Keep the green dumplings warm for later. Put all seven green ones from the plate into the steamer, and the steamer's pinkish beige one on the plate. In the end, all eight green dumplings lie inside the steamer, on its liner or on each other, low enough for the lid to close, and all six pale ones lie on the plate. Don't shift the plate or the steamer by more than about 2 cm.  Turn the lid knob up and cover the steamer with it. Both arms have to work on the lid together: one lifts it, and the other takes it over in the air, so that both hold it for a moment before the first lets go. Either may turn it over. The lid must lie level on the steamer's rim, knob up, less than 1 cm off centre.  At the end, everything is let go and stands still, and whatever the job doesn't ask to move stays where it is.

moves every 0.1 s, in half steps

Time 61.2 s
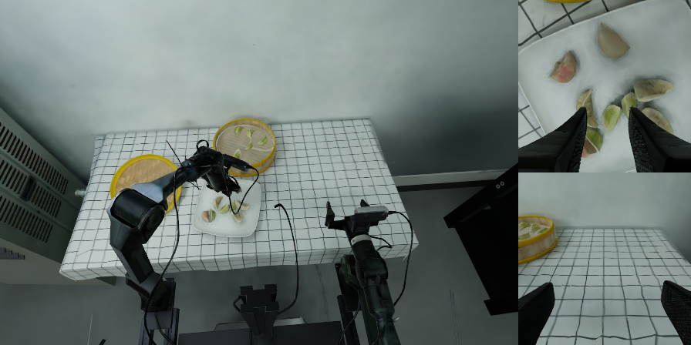C556 R569686347495527596600499505099 L471705368504600509589500454036

L497526468494500502500
L497524472
L497524470494500502500
L497524472494498502500
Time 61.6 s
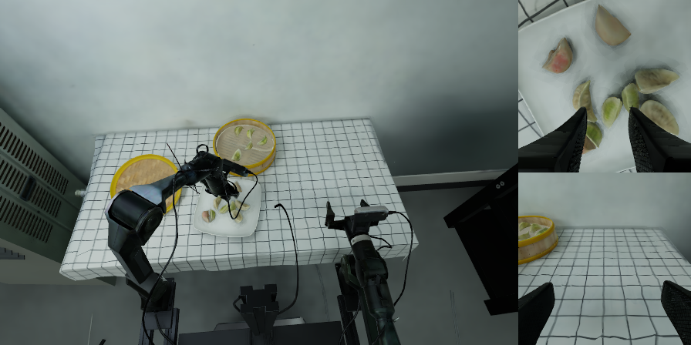C556 R569686347495527596600499505099 L469708364503600507589500454036

L499522472494498502500
L499520474494498502500
L499520474
L499520474
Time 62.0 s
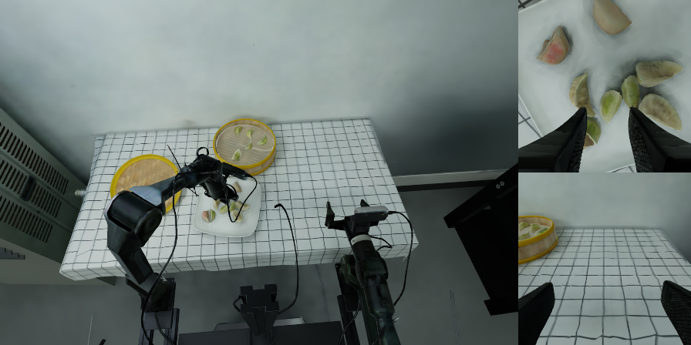C556 R569686347495527596600499505099 L469709362502600506589500454036

L501518478
L503514484
L503512488
L503510488
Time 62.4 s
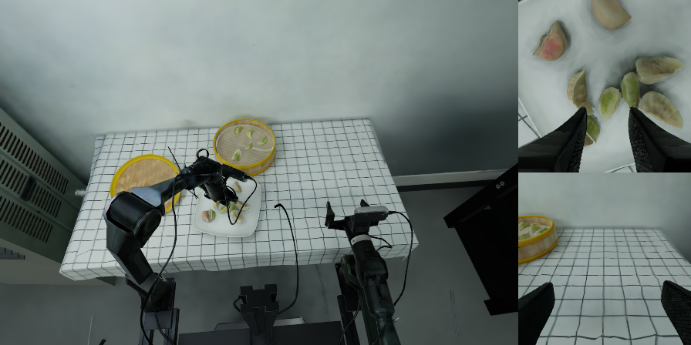C556 R569686347495527596600499505099 L468710361502600506589500454036

L503510488
L503510488
L502508490
L502506494
